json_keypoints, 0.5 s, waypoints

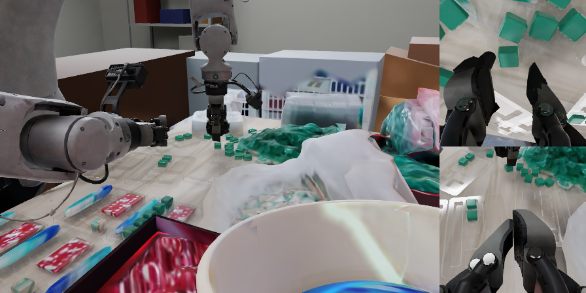R 313 27 132, 12 97 -20, 99 -10 10, 0. L 338 296 38, 0 0 -100, 28 -96 0, 26. Camera 627 -610 352, -28 90 -34, 96 30 -1
{"right": {"points": [298.4, -89.8, 156.3, 302.7, 28.0, 131.4, 322.5, 26.0, 133.4]}, "left": {"points": [337.0, 295.9, 157.9, 343.9, 274.1, 37.9, 331.2, 318.4, 38.0]}}

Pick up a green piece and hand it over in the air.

{"right": {"points": [307.1, -95.9, 160.2, 311.5, 23.3, 144.2, 331.2, 21.3, 146.7]}, "left": {"points": [337.7, 299.1, 152.3, 345.5, 277.6, 32.3, 330.8, 321.0, 32.3]}}
